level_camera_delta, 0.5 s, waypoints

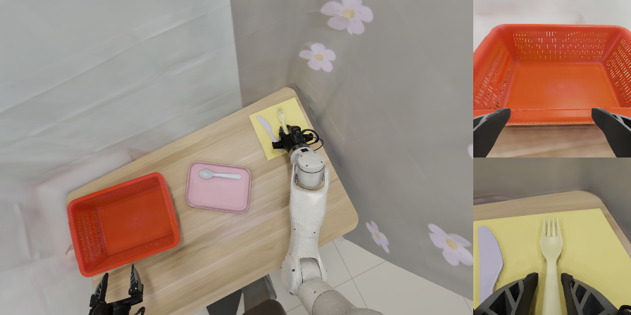R 183 893 223, -18 67 72, 97 0 24, 26. L -364 770 -268, -21 60 77, 96 -3 29, 82. Camera 906, 0 99 13, 100 0 0

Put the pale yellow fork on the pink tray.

R501500500500500500474
